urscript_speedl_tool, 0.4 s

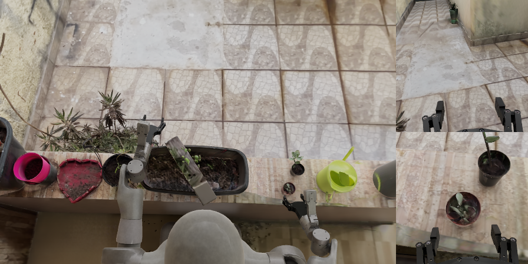R 437 1313 204, -8 67 74, 99 -1 11, 70. L -183 1141 509, 16 25 96, 99 1 -17, 71. Camera 1398, 1 93 37, 100 -1 0

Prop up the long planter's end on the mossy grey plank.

speedl(in_tool([0.034, -0.036, -0.001, 0.02, -0.02, -0.03]), a=5) # right
rq_move(0) # right
speedl(in_tool([0.000, 0.000, 0.000, 0.00, 0.00, 0.00]), a=5) # left
rq_move(0) # left
